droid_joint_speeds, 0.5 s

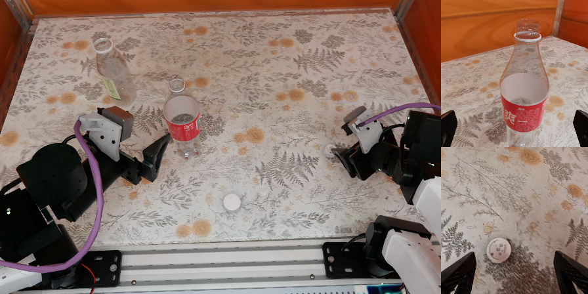R joints -12 46 15 -17 -29 -43, 240 -283 64, 69 32 -65, 55 -81 19, 65. L joints -53 23 15 -2 -19 -4, 202 133 207, 82 -54 -17, -54 -84 1, 91. Camera -126 4 708, 49 -1 -87, -3 -100 -1

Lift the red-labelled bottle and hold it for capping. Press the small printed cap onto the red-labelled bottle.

[-0.01, 0.01, 0.00, 0.00, -0.02, -0.01, 0.28, 0.00, 0.23, -0.07, 0.29, 0.00, 0.01, 0.00]
